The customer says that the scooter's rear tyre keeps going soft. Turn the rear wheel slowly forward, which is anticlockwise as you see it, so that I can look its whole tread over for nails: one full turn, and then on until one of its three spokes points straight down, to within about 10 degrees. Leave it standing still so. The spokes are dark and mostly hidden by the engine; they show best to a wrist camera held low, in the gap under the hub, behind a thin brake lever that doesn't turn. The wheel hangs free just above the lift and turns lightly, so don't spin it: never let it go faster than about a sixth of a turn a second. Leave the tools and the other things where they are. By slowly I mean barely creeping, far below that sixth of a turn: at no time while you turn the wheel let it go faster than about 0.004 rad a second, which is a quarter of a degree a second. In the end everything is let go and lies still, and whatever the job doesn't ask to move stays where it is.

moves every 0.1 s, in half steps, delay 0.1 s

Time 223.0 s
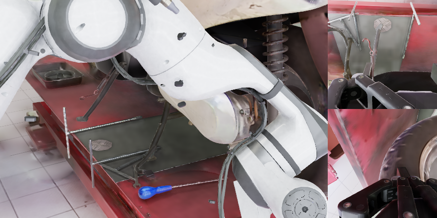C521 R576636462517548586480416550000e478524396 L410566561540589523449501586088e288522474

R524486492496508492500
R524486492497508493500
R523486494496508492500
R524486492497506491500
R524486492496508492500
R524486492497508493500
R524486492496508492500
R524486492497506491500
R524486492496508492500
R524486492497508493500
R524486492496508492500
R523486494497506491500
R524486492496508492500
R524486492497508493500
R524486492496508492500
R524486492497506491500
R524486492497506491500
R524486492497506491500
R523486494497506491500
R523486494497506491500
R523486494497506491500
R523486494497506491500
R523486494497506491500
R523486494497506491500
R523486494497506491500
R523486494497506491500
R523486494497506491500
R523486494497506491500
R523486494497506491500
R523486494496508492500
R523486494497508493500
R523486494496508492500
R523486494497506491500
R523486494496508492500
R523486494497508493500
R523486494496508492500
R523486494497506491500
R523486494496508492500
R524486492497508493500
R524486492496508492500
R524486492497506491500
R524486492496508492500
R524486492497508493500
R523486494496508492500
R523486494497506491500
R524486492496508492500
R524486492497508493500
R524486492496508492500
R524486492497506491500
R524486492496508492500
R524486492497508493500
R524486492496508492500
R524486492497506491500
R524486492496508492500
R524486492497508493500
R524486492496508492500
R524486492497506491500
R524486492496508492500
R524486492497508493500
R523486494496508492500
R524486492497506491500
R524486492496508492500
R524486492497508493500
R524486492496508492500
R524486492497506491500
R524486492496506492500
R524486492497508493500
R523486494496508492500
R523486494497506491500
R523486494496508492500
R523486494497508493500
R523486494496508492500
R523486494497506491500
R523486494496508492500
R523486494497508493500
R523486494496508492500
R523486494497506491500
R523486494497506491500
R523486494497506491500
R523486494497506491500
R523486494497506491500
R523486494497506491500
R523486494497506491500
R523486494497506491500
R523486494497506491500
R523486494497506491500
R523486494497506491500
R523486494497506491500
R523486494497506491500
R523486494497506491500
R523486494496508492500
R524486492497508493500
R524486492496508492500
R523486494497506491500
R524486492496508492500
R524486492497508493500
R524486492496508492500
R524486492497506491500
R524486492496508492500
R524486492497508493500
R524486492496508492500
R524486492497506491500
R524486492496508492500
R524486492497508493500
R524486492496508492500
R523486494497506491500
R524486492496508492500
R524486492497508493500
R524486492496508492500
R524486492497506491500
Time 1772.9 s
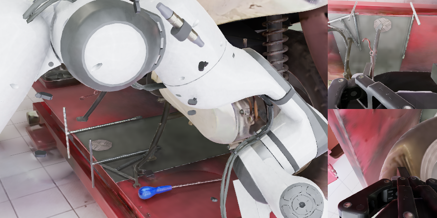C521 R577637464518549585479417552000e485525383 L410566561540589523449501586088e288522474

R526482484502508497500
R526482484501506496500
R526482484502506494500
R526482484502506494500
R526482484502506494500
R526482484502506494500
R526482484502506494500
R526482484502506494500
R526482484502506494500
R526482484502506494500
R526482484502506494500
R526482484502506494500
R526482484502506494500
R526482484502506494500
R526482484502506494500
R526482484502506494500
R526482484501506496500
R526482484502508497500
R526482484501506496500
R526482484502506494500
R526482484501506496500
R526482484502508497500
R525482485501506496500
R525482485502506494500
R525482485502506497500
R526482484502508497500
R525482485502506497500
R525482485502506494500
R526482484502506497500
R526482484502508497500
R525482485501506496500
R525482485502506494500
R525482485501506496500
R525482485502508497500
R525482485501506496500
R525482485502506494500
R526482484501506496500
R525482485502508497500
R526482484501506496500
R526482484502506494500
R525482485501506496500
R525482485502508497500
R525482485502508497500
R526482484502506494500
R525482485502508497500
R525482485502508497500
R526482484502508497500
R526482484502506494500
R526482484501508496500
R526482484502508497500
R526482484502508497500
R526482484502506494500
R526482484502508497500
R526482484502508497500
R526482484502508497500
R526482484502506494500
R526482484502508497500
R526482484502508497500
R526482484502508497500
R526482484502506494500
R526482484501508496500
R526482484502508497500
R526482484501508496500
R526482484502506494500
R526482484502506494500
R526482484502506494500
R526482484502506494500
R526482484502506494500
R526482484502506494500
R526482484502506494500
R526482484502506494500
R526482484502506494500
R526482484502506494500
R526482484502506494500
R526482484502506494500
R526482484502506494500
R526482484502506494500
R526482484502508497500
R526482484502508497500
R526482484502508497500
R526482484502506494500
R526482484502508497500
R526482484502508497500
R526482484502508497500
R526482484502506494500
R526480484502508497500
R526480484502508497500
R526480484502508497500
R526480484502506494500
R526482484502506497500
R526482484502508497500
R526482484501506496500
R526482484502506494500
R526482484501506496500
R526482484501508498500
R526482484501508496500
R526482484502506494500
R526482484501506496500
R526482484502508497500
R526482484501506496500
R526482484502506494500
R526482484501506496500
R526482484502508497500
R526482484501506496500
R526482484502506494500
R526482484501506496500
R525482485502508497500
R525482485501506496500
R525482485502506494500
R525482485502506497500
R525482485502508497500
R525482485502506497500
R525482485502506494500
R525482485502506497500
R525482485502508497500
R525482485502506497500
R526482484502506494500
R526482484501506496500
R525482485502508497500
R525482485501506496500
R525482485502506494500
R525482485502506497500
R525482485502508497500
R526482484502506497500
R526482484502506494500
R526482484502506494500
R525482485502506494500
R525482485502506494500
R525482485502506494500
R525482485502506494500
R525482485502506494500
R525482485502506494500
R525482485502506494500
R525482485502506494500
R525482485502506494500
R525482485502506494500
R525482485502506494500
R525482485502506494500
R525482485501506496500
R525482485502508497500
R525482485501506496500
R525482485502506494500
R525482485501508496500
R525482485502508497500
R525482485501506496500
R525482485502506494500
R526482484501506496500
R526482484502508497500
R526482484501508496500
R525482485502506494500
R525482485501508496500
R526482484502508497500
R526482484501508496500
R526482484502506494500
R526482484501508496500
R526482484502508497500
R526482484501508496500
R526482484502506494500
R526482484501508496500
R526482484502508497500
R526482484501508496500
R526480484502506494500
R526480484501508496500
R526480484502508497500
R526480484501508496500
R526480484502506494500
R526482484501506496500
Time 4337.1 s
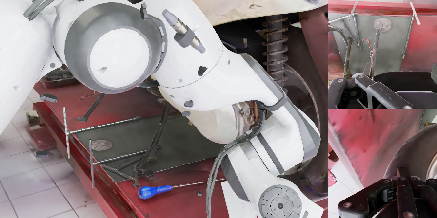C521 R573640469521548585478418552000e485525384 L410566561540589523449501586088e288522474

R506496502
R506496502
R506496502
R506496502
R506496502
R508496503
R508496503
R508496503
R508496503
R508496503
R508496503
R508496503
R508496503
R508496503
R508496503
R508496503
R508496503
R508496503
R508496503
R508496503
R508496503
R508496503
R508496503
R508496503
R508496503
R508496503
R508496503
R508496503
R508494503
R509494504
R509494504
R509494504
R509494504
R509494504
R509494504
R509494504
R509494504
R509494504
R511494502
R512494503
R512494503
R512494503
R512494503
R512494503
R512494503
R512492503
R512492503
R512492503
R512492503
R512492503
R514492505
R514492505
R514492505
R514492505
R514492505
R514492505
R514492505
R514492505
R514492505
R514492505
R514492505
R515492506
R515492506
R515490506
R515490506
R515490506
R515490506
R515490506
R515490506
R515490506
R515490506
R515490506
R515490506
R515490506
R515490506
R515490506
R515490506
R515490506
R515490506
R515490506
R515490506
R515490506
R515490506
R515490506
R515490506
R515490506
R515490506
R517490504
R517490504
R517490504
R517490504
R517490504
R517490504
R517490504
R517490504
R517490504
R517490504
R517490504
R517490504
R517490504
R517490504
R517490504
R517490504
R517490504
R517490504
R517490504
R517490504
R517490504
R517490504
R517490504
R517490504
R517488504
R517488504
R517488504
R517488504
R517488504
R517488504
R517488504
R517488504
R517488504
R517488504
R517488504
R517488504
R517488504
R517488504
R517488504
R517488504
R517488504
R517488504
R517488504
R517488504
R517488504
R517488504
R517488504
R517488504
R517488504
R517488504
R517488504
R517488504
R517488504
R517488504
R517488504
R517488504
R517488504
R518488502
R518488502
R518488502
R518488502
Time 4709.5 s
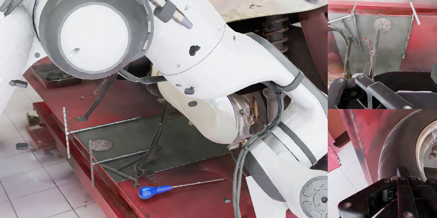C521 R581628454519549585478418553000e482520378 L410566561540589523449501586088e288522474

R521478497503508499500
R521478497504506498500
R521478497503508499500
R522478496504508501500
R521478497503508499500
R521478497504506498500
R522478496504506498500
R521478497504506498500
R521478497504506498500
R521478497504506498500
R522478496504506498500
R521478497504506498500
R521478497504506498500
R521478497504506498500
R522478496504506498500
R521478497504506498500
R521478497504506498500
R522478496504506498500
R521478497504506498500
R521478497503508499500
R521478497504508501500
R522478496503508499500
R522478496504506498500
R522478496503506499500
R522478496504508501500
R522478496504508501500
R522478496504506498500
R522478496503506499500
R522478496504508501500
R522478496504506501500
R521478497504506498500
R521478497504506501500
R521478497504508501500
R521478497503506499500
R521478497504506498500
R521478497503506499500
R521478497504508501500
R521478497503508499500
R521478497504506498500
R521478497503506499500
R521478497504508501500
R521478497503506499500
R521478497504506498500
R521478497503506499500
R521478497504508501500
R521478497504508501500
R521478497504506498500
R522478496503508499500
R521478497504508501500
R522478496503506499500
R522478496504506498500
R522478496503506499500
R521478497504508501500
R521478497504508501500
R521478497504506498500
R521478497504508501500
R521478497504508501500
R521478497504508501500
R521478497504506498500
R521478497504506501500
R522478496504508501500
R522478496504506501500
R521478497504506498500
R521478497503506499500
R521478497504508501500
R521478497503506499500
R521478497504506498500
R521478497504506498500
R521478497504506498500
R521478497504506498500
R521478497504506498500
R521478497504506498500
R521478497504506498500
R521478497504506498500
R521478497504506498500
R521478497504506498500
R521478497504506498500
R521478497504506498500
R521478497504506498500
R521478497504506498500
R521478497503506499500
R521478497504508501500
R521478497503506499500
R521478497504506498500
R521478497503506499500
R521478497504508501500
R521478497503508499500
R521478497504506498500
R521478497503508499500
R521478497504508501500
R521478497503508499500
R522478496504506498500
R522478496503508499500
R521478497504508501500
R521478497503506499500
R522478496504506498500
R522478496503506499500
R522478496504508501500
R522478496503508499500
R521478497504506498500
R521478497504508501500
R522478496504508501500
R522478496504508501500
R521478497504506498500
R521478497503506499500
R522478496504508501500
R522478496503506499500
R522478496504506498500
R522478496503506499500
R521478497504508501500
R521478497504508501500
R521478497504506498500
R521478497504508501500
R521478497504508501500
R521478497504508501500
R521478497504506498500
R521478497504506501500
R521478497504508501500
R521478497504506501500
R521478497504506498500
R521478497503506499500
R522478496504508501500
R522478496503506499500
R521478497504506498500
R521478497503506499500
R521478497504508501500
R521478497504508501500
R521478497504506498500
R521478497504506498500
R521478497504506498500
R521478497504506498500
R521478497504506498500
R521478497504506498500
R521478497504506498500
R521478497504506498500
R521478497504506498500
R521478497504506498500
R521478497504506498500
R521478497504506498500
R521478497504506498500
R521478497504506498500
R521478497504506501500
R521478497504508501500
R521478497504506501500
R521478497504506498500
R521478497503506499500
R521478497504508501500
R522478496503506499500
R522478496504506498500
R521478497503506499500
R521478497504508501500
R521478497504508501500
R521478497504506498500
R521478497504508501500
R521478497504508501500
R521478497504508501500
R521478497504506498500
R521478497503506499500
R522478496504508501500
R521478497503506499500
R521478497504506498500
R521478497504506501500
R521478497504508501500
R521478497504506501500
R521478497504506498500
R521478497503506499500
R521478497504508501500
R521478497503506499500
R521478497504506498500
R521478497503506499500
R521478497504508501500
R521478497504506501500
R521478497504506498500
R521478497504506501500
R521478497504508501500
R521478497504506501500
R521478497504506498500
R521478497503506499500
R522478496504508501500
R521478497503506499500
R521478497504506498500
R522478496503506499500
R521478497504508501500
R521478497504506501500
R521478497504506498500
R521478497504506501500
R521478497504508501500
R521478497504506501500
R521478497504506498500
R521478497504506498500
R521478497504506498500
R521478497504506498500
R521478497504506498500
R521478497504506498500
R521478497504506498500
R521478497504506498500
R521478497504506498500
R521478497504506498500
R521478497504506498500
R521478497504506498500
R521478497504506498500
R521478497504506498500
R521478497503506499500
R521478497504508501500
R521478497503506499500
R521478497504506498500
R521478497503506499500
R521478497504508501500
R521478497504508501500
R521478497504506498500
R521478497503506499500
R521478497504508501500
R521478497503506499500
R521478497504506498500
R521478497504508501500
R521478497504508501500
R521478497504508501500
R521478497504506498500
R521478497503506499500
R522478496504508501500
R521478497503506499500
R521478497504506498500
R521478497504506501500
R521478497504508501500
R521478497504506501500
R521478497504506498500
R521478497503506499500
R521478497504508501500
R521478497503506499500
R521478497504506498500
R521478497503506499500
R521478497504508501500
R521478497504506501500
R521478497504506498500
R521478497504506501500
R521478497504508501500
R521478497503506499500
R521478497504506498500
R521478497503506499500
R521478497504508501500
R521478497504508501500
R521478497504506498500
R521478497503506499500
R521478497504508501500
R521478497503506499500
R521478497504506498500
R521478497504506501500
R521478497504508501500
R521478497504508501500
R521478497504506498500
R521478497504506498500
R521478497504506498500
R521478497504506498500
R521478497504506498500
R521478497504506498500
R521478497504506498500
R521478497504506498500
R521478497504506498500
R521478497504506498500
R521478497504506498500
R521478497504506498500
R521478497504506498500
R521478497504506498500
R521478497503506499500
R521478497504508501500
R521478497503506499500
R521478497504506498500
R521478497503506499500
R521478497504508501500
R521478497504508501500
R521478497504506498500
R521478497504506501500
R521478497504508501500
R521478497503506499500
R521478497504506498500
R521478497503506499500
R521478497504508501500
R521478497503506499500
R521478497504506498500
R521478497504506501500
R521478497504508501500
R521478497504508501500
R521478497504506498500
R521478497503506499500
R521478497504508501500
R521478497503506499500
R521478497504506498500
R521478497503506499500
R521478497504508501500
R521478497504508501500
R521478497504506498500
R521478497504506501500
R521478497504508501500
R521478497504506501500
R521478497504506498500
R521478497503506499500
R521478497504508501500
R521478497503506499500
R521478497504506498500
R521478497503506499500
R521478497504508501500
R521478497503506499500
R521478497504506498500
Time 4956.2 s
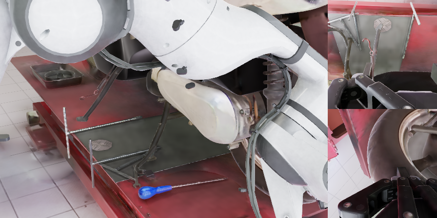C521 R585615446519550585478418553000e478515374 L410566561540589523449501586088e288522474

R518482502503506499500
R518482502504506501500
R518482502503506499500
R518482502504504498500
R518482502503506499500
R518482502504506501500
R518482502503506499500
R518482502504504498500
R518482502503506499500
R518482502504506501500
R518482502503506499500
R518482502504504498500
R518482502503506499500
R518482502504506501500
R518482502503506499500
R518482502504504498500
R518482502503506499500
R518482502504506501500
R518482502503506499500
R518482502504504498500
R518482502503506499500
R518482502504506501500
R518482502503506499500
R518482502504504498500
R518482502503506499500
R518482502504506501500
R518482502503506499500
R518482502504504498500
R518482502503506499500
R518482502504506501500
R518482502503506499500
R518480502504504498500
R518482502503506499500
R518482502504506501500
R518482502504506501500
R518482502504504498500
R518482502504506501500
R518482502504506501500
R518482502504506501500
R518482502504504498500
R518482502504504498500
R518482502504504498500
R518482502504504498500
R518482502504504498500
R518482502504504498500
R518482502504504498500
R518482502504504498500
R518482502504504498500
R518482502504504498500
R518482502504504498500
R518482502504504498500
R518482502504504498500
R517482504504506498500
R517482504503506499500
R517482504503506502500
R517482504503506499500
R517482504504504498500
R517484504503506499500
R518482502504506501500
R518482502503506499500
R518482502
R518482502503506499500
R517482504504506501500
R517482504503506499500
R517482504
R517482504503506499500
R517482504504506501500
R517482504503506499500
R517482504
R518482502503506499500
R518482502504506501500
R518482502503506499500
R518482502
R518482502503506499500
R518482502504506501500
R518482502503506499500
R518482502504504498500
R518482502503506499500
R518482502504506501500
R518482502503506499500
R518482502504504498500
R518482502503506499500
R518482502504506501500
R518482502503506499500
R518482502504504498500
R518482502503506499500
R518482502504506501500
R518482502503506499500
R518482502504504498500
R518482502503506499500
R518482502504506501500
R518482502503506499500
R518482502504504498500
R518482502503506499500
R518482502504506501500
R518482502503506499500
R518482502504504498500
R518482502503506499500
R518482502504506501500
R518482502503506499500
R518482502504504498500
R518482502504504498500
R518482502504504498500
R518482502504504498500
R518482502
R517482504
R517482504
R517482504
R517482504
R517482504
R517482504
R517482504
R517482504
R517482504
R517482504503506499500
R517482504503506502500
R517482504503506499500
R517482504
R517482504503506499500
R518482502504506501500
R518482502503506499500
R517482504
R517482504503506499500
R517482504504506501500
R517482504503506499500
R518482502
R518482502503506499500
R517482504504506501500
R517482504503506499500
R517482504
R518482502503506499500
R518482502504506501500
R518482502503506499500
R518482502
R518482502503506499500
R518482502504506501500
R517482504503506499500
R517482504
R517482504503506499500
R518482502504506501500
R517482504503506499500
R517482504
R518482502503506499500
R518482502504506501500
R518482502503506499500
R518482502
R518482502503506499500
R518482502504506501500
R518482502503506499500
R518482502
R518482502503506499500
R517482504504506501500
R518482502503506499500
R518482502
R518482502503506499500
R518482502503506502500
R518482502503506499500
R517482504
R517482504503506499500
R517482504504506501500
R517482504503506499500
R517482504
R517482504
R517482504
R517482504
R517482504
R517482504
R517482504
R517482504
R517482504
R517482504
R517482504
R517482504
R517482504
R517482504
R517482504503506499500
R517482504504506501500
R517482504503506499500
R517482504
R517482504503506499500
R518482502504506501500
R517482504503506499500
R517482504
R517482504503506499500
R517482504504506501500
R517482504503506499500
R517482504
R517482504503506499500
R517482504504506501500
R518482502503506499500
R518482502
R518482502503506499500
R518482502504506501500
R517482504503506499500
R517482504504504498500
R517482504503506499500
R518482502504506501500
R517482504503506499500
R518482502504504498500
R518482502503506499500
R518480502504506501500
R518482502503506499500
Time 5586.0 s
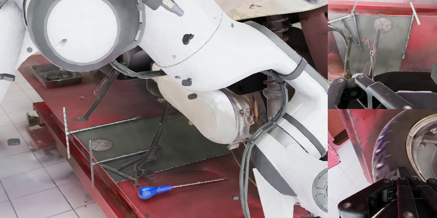C521 R583623450518550585480417553000e480518377 L410566561540589523449501586088e288522474

R520476492502506497500
R520476492503506495500
R520476492503506492500
R520474492503506495500
R520474492502506497500
R520474492503506495500
R520476492503506492500
R519476494502506494500
R519476494502506497500
R519476494502506494500
R520476492503506492500
R520476492503506492500
R520476492503506492500
R520476492503506492500
R520476492503506492500
R520476492503506492500
R520476492503506492500
R520476492503506492500
R520476492503506492500
R520476492503506492500
R520476492503506492500
R520476492503506492500
R520476492503506492500
R520476492503506492500
R520474492502506494500
R520474492502506497500
R520474492502506494500
R520476492503506492500
R519476494503506495500
R519476494502508497500
R519476494503506495500
R520476492503506492500
R519476494503506495500
R519474494502506497500
R520474492503506495500
R520474492503506492500
R520474492502506494500
R520474492502506497500
R520474492502506494500
R519474494503506492500
R519476494503506495500
R519476494502506497500
R519476494503506495500
R519476494503506492500
R519474494503506495500
R519474494502506497500
R519474494503506495500
R519474494503506492500
R519474494503506495500
R519474494503506495500
R519474494503506495500
R520474492503506492500
R520474492502506494500
R520474492503506495500
R520474492503506495500
R520474492503506492500
R519474494502506494500
R519474494502506497500
R519474494502506494500
R519474494503506492500
R519474494502506494500
R519474494502506497500
R519474494502506494500
R519474494503506492500
R520474492502506494500
R520474492502506497500
R520474492502506494500
R519474494503506492500
R519474494502506494500
R519474494502506497500
R519474494503506495500
R519474494503506492500
R519474494503506492500
R519474494503506492500
R519474494503506492500
R519474494503506492500
R519474494503506492500
R519474494503506492500
R519474494503506492500
R519474494503506492500
R519474494503506492500
R519474494503506492500
R519474494503506492500
R519474494503506492500
R519474494503506492500
R519474494502506494500
R519474494502506497500
R519474494502506494500
R519474494503506492500
R519474494502506494500
R519474494503506495500
R519474494502506494500
R519474494503506492500
R519474494502506494500
R520474492503506495500
R520474492502506494500
R519474494503506492500
R519474494502506494500
R519474494502506497500
R520474492502506494500
R519474494503506492500
R519474494502506494500
R520474492503506495500
R520474492502506494500
R519474494503506492500
R519474494502506494500
R519474494502506497500
R520474492502506494500
R520474492503506492500
R520474492502506494500
R520474492503506495500
R519474494502506494500
R519474494503506492500
R520474492502506494500
R520474492502506497500
R520474492502506494500
R520474492503506492500
R519474494503506495500
R519474494502506497500
R519474494503506495500
R519474494503506492500
R519474494503506495500
R519474494503506495500
R519474494503506495500
R519474494503506492500
R519474494503506495500
R519474494503506495500
R520474492503506495500
R520474492503506492500
R520474492503506495500
R520474492502506497500
R520474492503506495500
R519474494503506492500
R519474494503506492500
R519474494503506492500
R519474494503506492500
R519474494503506492500
R519474494503506492500
R519474494503506492500
R519474494503506492500
R519474494503506492500
R519474494503506492500
R519474494503506492500
R519474494503506492500
R519474494503506492500
R519474494503506492500
R519474494502506494500
R519474494502506497500
R519474494502506494500
R519474494503506492500
R519474494502506494500
R519474494502506497500
R519474494502506494500
R519474494503506492500
R519474494502506494500
R519474494503506495500
R519474494502506494500
R519474494503506492500
R519474494502506494500
R519474494502506497500
R519474494502506494500
R519474494503506492500
R519474494502506494500
R520474492503506495500
R520474492502506494500
R519474494503506492500
R519474494502506494500
R519474494503506495500
R520474492502506494500
R520474492503506492500
R520474492502506494500
R520474492503506495500
R520474492502506494500
R520474492503506492500
R520474492502506494500
R520474492502506497500
R520474492502506494500
R520474492503506492500
R519474494503506495500
R519474494502506497500
R519474494503506495500
R519474494503506492500
R519474494503506495500
R520474492503506495500
R520474492503506495500
R519474494503506492500
R519474494502506494500
R519474494502506497500
R519474494502506494500
R519474494503506492500
R519474494502506494500
R519474494502506497500
R519474494502506494500
R519474494503506492500
R519474494503506492500
R519474494503506492500
R519474494503506492500
R519474494503506492500
R519474494503506492500
R519474494503506492500
R519474494503506492500
R519474494503506492500
R519474494503506492500
R519474494503506492500
R519474494503506492500
R519474494503506492500
R519474494503506492500
R519474494502506494500
R519474494502506497500
R519474494502506494500
R519474494503506492500
R519474494502506494500
R519474494502506497500
R519474494502506494500
R519474494503506492500
R519474494502506494500
R519474494502506497500
R519474494502506494500
R519474494503506492500
R519474494502506494500
R519474494503506495500
R519474494502506494500
R519474494503506492500
R519474494502506494500
R520474492503506495500
R520472492502506494500
R520472492503506492500
R519474494502506494500
R519474494502506497500
R519474494503506495500
R519474494503506492500
R519474494502506494500
R519474494502506497500
R519474494502506494500
R519474494503506492500
R519474494502506494500
R519474494502506497500
R519474494502506494500
R519474494503506492500
R519474494502506494500
R519474494502506497500
R519474494502506494500
R519474494503506492500
R519474494502506494500
R519474494503506495500
R519474494502506494500
R519472494503506492500
R519472494502506494500
R519474494503506495500
R519474494502506494500
R519472494503506492500
R519472494503506495500
R519472494502506497500
R519472494503506495500
R519472494503506492500
R519474494503506492500
R519474494503506492500
R519474494503506492500
R519474494503506492500
R519474494503506492500
R519474494503506492500
R519474494503506492500
R519474494503506492500
R519474494503506492500
R519474494503506492500
R519474494503506492500
R519474494503506492500
R519474494503506492500
R519474494502506494500
R519474494502506497500
R519474494502506494500
R519474494503506492500
R519474494502506494500
R519474494503506495500
R519474494502506494500
R519474494503506492500
R519474494502506494500
R519474494503506495500
R519474494502506494500
R519474494503506492500
R519474494502506494500
R519474494503506495500
R519472494502506494500
R519472494503506492500
R519472494502506494500
R519474494502506497500
R519474494503506495500
R519474494503506492500
R519474494503506495500
R519474494503506495500
R519474494503506495500
R519474494503506492500
R519474494503506495500
R519472494502506497500
R519472494503506495500
R519472494503506492500
R519474494503506495500
R519474494503506495500
R519474494502506494500
R519474494503506492500
R519474494503506495500
R519474494503506495500
R519474494503506495500
R519472494503506492500
R519472494503506495500
R519474494503506495500
R519472494502506494500
R519472494503506492500
R519472494502506494500
R519474494502506497500
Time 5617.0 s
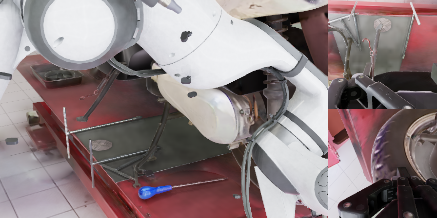C521 R584621449518550585480417553000e480517376 L410566561540589523449501586088e288522474

R519474494503506495500
R519474494503506492500
R519474494503506495500
R519474494502506497500
R519474494503506495500
R519474494503506492500
R519474494503504492500
R519474494503504492500
R519474494503504492500
R519474494503504492500
R519474494503504492500
R519474494503504492500
R519474494503504492500
R519474494503504492500
R519474494503506492500
R519474494503504492500
R519474494503506492500
R519474494503506492500
R519474494503506492500
R519474494502506494500
R519474494502506497500
R519474494502506494500
R519474494503504492500
R519474494502506494500
R519474494502506497500
R519474494502506494500
R519474494503504492500
R519474494502506494500
R519474494502506497500
R519474494502506494500
R519474494503504492500
R519474494502506494500
R519474494502506497500
R519474494502506494500
R519474494503504492500
R519474494502506494500
R519474494503506495500
R519474494502506494500
R519474494503504492500
R519474494502506494500
R519474494503506495500
R519474494502506494500
R519474494503504492500
R519474494502506494500
R519474494503506495500
R519474494502506494500
R519474494503504492500
R519472494502506494500
R519472494503506495500
R519472494502506494500
R519474494503506492500
R519474494502506494500
R519474494502506497500
R519474494502506494500
R519472494503506492500
R519474494502506494500
R519474494502506497500
R519474494502506494500
R519472494503504492500
R519474494502506494500
R519474494502506497500
R519474494503506495500
R519474494503506492500
R519474494502506494500
R519474494503506495500
R519474494502506494500
R519472494503504492500
R519472494503504492500
R519474494503504492500
R519474494503506492500
R519474494503506492500
R519474494503506492500
R519474494503506492500
R519474494503506492500
R519474494502506494500
R519474494503506492500
R519474494503506492500
R519474494503506492500
R519474494503506492500
R519474494503506492500
R519474494502506494500
R519474494502506497500
R519474494502506494500
R519474494503506492500
R519474494502506494500
R519474494502506497500
R519474494502506494500
R519474494503506492500
R519474494502506494500
R519474494502506497500
R519474494502506494500
R519474494503506492500
R519474494502506494500
R519474494502506497500
R519474494502506494500
R519474494503504492500
R519474494502506494500
R519474494502506497500
R519474494502506494500
R519474494503504492500
R519474494502506494500
R519474494502506497500
R519474494502506494500
R519474494503504492500
R519474494502506494500
R519474494503506495500
R519474494502506494500
R519474494503504492500
R519474494502506494500
R519474494503506495500
R519474494502506494500
R519474494503504492500
R519474494502506494500
R519474494503506495500
R519472494502506494500
R519472494503504492500
R519472494502506494500
R519474494502506497500
R519474494503506495500
R519474494503506492500
R519474494503506495500
R519474494502506497500
R519474494503506495500
R519474494503506492500
R519474494503506495500
R519474494503506495500
R519474494503506495500
R519474494503506492500
R519474494503504492500
R519474494503506492500
R519474494503506492500
R519474494503506492500
R519474494503506492500
R519474494503506492500
R519474494503506492500
R519474494503506492500
R519474494503506492500
R519474494503506492500
R519474494503506492500
R519474494503506492500
R519474494503506492500
R519474494503506495500
R519474494503506495500
R519474494503506495500
R519474494503506492500
R519474494503506495500
R519474494503506495500
R519474494503506495500
R519474494503506492500
R519472494503506495500
R519472494503506495500
R519472494503506495500
R519472494503506492500
R519474494503506495500
R519474494502506497500
R519474494503506495500
R519472494503506492500
R519474494502506494500
R519474494502506497500
R519474494502506494500
R519472494503504492500
R519474494502506494500
R519474494502506497500
R519474494503506495500
R519474494503504492500
R519474494502506494500
R519472494503506495500
R519472494502506494500
R519474494503504492500
R519474494503506495500
R519474494502506497500
R519474494503506495500
R519474494503504492500
R519474494502506494500
R519474494503506495500
R519474494502506494500
R519472494503504492500
R519472494502506494500
R519474494502506497500
R519474494503506495500
R519474494503506492500
R519474494503506495500
R519474494502506497500
R519474494503506495500
R519474494503504492500
R519474494503506495500
R519474494503506495500
R519474494503506495500
R519474494503504492500
R519474494503504492500
R519474494503504492500
R519474494503504492500
R519474494503504492500
R519474494503504492500
R519474494503504492500
R519474494503504492500
R519474494503504492500
R519474494503504492500
R519474494503504492500
R519474494503504492500
R519474494503504492500
R519474494502504494500
R519474494502506494500
R518474495502506497500
R518476495503506495500
R518476495502506494500
R518474495503506495500
R518474495502506497500
R518474495503506495500
R518474495502506494500
R518474495502506494500
R518474495502506497500
R518474495502506494500
R519474494502506494500
R518474495502506494500
R518474495502506497500
R519474494502506494500
R518474495503504492500
R518474495502506494500
R519474494502506497500
R519474494502506494500
R519474494503504492500
R519474494502506494500
R519474494502506497500
R519474494502506494500
R518474495503504492500
R518474495502506494500
R518474495502506497500
R519474494502506494500
R519474494503504492500
R519474494502506494500
R519474494503506495500
R519474494502506494500
R519474494503504492500
R519474494502506494500
R519474494503506495500
R519474494502506494500
R519474494503504492500
R519474494502506494500
R519474494503506495500
R519474494502506494500
R519474494503504492500
R519474494502506494500
R519474494503506495500
R519474494502506494500
R519474494503504492500
R519474494502506494500
R519474494503506495500
R519474494502506494500
R519474494503504492500
R519474494503504492500
R519474494503504492500
R519474494503504492500
R519474494503504492500
R519474494503504492500
R519474494503504492500
R519474494503504492500
R519474494503504492500
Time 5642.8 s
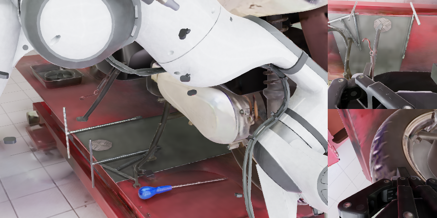C521 R584619449518549585480417552000e479516376 L410566561540589523449501586088e288522474

R519474494503504492500
R518474495502504494500
R518474495502504494500
R518474495502504494500
R518474495502506494500
R518476495502506494500
R518476495502506494500
R518476495502506494500
R518476495502506494500
R518476495503506495500
R518476495502506497500
R518476495503506495500
R518476495502506494500
R518476495503506495500
R518476495502506497500
R518476495503506495500
R518476495502506494500
R518476495503506495500
R518476495502506497500
R518474495503506495500
R518474495502506494500
R518474495503506495500
R518474495502506497500
R518474495503506495500
R518474495502506494500
R518474495503506495500
R518474495502506497500
R518474495503506495500
R518474495502506494500
R518474495502506494500
R518474495502506497500
R518474495502506494500
R518474495502506494500
R518474495502506494500
R518474495502506497500
R518474495502506494500
R518474495503504492500
R518474495502506494500
R518474495502506497500
R518474495502506494500
R518474495503504492500
R518474495502506494500
R518474495502506497500
R518474495502506494500
R518474495503504492500
R518474495502506494500
R518474495502506497500
R518474495502506494500
R518474495503504492500
R518474495502506494500
R519474494503506495500
R518474495502506494500
R518474495503504492500
R519474494502506494500
R518474495503506495500
R519474494502506494500
R519472494503504492500
R519472494503504492500
R519474494503504492500
R518474495503504492500
R518474495502504494500
R518474495502504494500
R518474495502504494500
R518474495502506494500
R518476495502506494500
R518476495502506494500
R518476495502506494500
R518476495502506494500
R518476495502506494500
R518476495502506494500
R518476495503506495500
R518476495502506497500
R518476495503506495500
R518476495502506494500
R518476495503506495500
R518476495502506497500
R518476495503506495500
R518476495502506494500
R518474495503506495500
R518474495502506497500
R518474495503506495500
R518474495502506494500
R518474495503506495500
R518474495502506497500
R518474495503506495500
R518474495502506494500
R518474495503506495500
R518474495502506497500
R518474495503506495500
R518474495502506494500
R518474495502506494500
R518474495502506497500
R518474495502506494500
R518474495503504492500
R518474495502506494500
R518474495502506497500
R518474495502506494500
R518474495503504492500
R518474495502506494500
R518474495502506497500
R518474495502506494500
R518474495503504492500
R518474495502506494500
R518474495503506495500
R518474495502506494500
R518474495503504492500
R518474495502506494500
R518474495503506495500
R518474495502506494500
R518474495503504492500
R518474495502506494500
R518474495503506495500
R518474495502506494500
R518474495503504492500
R518474495502506494500
R518472495503506495500
R518472495502506494500
R518472495503504492500
R518472495503504492500
R518472495503504492500
R518474495503504492500
R518474495503504492500
R518474495503504492500
R518474495503504492500
R518474495503504492500
R518474495503504492500
R518474495503504492500
R518474495503504492500
R518474495503504492500
R518474495503504492500
R518474495503504492500
R518474495503506495500
R518474495502506497500
R518474495502506494500
R518474495503504492500
R518474495502506494500
R518472495502506497500
R518474495502506494500
R518474495503504492500
R518474495502506494500
R518474495503506495500
R518474495502506494500
R518474495503504492500
R518474495502506494500
R518474495503506495500
R518472495502506494500
R518472495503504492500
R518472495502506494500
R518474495503506495500
R518474495503506495500
R518474495503504492500
R518472495503506495500
R518472495502506497500
R518472495503506495500
R518472495503504492500
R518474495503506495500
R518474495503506495500
R518474495503506495500
R518474495503504492500
R518472495503506495500
R518472495503506495500
R518472495503506495500
R518472495503504492500
R518472495503506495500
R518472495503506495500
R518472495503506495500
R518472495503504492500
R518472495503506495500
R518472495503506495500
R518472495503506495500
R518472495503504492500
R518472495503506495500
R518472495503506495500
R518472495503506495500
R518472495503504492500
R518472495503506495500
R518472495503506495500
R518472495503506495500
R518472495503504492500
R518472495503504492500
R518472495503504492500
R518472495503504492500
R518472495503504492500
R518472495503506492500
R518472495503506492500
R518472495503506492500
R518472495503506492500
R518472495503506492500
R518472495503506492500
R518472495503506492500
R518472495503506492500
R518472495503506492500
R518472495503506495500
R518472495502506497500
R518472495503506495500
R518472495503504492500
R518472495503506495500
R518472495503506495500
R518472495503506495500
R518472495503504492500
R518472495503506495500
R518472495503506495500
R518472495503506495500
R518472495503504492500
R518472495503506495500
R518472495503506495500
R518472495503506495500
R518472495503504492500
R518472495503506495500
R518472495502506497500
R518472495503506495500
R518472495503504492500
R518472495503506495500
R518472495503506495500
R518472495503506495500
R518472495503504492500
R518472495503506495500
R518472495503506495500
R518472495503506495500
R518472495503504492500
R518472495503506495500
R518472495503506495500
R518472495503506495500
R518472495503504492500
R518472495503506495500
R518472495503506495500
R518472495503506495500
R518472495503504492500
R518472495503506495500
R518472495503506495500
R518472495503506495500
R518472495503504492500
R518472495503506495500
R518472495503506495500
R518472495503506495500
R518472495503504492500
R518472495503506495500
R519472494503506495500
R519472494503506495500
R518472495503504492500
R518472495503504492500
R518472495503504492500
R518472495503504492500
R518472495503504492500
R518472495503506492500
R518472495502506494500
R518472495502506494500
R518472495502506494500
R518472495502506494500
R518474495502506494500
R518474495502506494500
R518474495502506494500
R518474495502506494500
R518474495503506495500
R518474495502506497500
R518474495503506495500
R518474495502506494500
R518474495503506495500
R518474495502506497500
R518474495503506495500
R518474495502506494500
R518474495503506495500
R518472495502506497500
R518472495503506495500
R518472495503506492500
R518474495503506495500
R518474495502506497500
R518474495503506495500
R518472495503504492500
R518472495503506495500
R518472495503506495500
R518472495503506495500
R518472495503504492500
R518472495503506495500
R518472495503506495500
R518472495503506495500
R518472495503504492500
R518472495503506495500
R518472495503506495500
R518472495503506495500
R518472495503504492500
R518472495503506495500
R518472495503506495500
R518472495503506495500
R518472495503504492500
R518472495503506495500
R518472495502506497500
R518472495503506495500
R518472495503504492500
R518472495503506495500
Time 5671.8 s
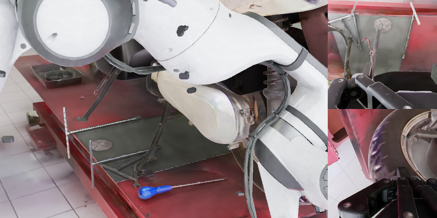C521 R584618448518550585480417553000e479516375 L410566561540589523449501586088e288522474

R518472495503506495500
R518472495503506495500
R518472495503504492500
R518472495503506495500
R518472495503506495500
R518472495503506495500
R518472495503504492500
R518472495503506495500
R518472495503506495500
R518472495503506495500
R518472495503504492500
R518472495503504492500
R518472495503504492500
R518472495503504492500
R518472495503504492500
R518472495503504492500
R518472495503504492500
R518472495503506492500
R518472495503506492500
R518472495503506492500
R518472495503506492500
R518472495503506492500
R518474495503506492500
R518474495503506492500
R518472495503506495500
R518472495502506497500
R518472495503506495500
R518472495503504492500
R518474495503506495500
R518474495502506497500
R518474495503506495500
R518474495503504492500
R518474495503506495500
R518472495503506495500
R518472495503506495500
R518472495503504492500
R518472495503506495500
R518472495503506495500
R518472495503506495500
R518472495503504492500
R518472495503506495500
R518472495503506495500
R518472495503506495500
R518472495503504492500
R518472495503506495500
R518472495503506495500
R518472495503506495500
R518472495503504492500
R518472495503506495500
R518472495503506495500
R518472495503506495500
R518472495503504492500
R518472495503506495500
R518472495502506497500
R518472495503506495500
R518472495503504492500
R518472495503506495500
R518472495503506495500
R518472495503506495500
R518472495503504492500
R518472495503506495500
R518472495503506495500
R518472495503506495500
R518472495503504492500
R518472495503506495500
R518472495503506495500
R518472495503506495500
R518472495503504492500
R518472495503506495500
R518472495503506495500
R518472495503506495500
R518472495503504492500
R518472495503504492500
R518472495503504492500
R518472495503504492500
R518472495503504492500
R518472495503504492500
R518472495503504492500
R518472495503504492500
R518472495503504492500
R518474495503506492500
R518474495502506494500
R518474495502506494500
R518474495502506494500
R518474495502506494500
R518474495503506495500
R518474495502506497500
R518474495503506495500
R518474495503506492500
R518472495503506495500
R518472495502506497500
R518472495503506495500
R518472495503504492500
R518474495503506495500
R518474495503506495500
R518474495503506495500
R518472495503504492500
R518472495503506495500
R518474495503506495500
R518472495503506495500
R518472495503504492500
R518472495503506495500
R518472495502506497500
R518472495503506495500
R518472495503504492500
R518474495503506495500
R518474495503506495500
R518474495503506495500
R518474495503504492500
R518472495503506495500
R518472495503506495500
R518472495503506495500
R518472495503504492500
R518472495503506495500
R518472495503506495500
R518472495503506495500
R518472495503504492500
R518472495503506495500
R518472495503506495500
R518472495503506495500
R518472495503504492500
R518472495503506495500
R518472495503506495500
R518472495503506495500
R518472495503504492500
R518472495503506495500
R518472495503506495500
R518472495503506495500
R518472495503504492500
R518472495503506495500
R518472495502506497500
R518472495503506495500
R518472495503504492500
R518472495503504492500
R518472495503504492500
R518472495503504492500
R518472495503504492500
R518474495503504492500
R518474495503504492500
R518474495503504492500
R518474495503504492500
R518474495503504492500
R518474495503504492500
R518474495503504492500
R518474495503504492500
R518474495503504492500
R518474495503506495500
R518474495502506497500
R518474495503506495500
R518474495503504492500
R518472495503506495500
R518472495503506495500
R518472495503506495500
R518472495503504492500
R518472495503506495500
R518472495503506495500
R518472495503506495500
R518472495503504492500
R518472495503506495500
R518472495503506495500
R518472495503506495500
R518472495503504492500
R518472495503506495500
R518472495502506497500
R518472495503506495500
R518472495503504492500
R518472495503506495500
R518472495503506495500
R518472495503506495500
R518472495503504492500
R518472495503506495500
R518472495503506495500
R518472495503506495500
R518472495503504492500
R518472495503506495500
R518472495503506495500
R518472495503506495500
R518472495503504492500
R518472495503506495500
R518472495503506495500
R518472495503506495500
R518472495503504492500
R518472495502506494500
R518472495502506497500
R518472495503506495500
R518474495503504492500
R517474497503506495500
R517474497503506495500
R517474497503506495500
R517474497503504492500
R517474497503506495500
R517474497503506495500
R518472495503506495500
R518472495503504492500
R518472495503504492500
R518472495503504492500
R517474497503504492500
R517474497503504492500
R517474497503504492500
R517474497503504492500
R517474497503504492500
R517474497503504492500
R517474497503504492500
R517474497503504492500
R517474497503504492500
R517474497503504492500
R517474497503504492500
R517474497503506495500
R517474497502506497500
R517474497503506495500
R517474497503504492500
R517474497503506495500
R518474495503506495500
R518474495503506495500
R518474495503504492500
R518472495503506495500
R517472497503506495500
R518472495503506495500
R518472495503504492500
R518472495503506495500
R518472495503506495500
R518472495503506495500
R518472495503504492500
R518472495503506495500
R518472495502506497500
R518472495503506495500
R518472495503504492500
R517474497502506494500
R517474497503506495500
R517474497502506494500
R518474495503504492500
R518474495502506494500
R517472497503506495500
R517472497502506494500
R518472495503504492500
R518472495502506494500
R517472497503506495500
R517474497503506495500
